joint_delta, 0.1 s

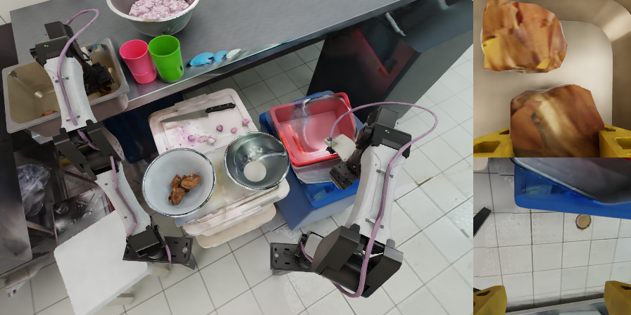R joints -22 73 70 -77 4 -58, 211 -330 182, 15 -13 -98, 56 -80 19, 60. L joints 27 127 141 -78 5 -9, 460 447 227, 43 13 -89, 53 -84 14, 41. Camera -100 -28 840, 46 3 -88, 6 -100 0

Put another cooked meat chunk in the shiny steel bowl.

R500500500500500500499 L505463481515503504459
